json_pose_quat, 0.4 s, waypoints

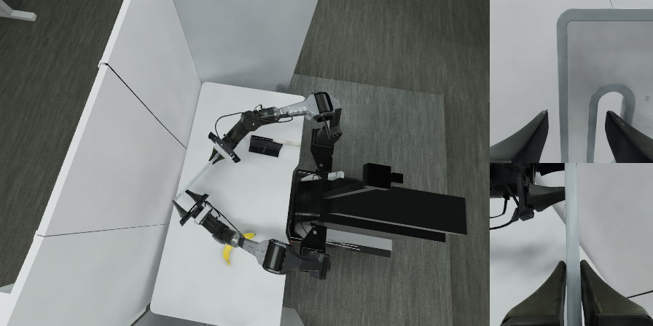R 492 -25 281, 55 62 -55, 82 -51 26, 11. L 589 135 262, 81 -51 27, -43 -85 -31, 56. Camera 331 164 1142, 4 -23 -97, -98 -17 0
{"right": {"position": [0.492, -0.025, 0.281], "rotation": [0.124, -0.738, -0.482, -0.456], "gripper": 0.011}, "left": {"position": [0.589, 0.135, 0.262], "rotation": [0.091, 0.543, -0.261, 0.793], "gripper": 0.056}}

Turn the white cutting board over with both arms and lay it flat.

{"right": {"position": [0.491, -0.020, 0.277], "rotation": [0.115, -0.734, -0.488, -0.458], "gripper": 0.000}, "left": {"position": [0.514, 0.227, 0.242], "rotation": [0.065, 0.714, -0.154, 0.680]}}
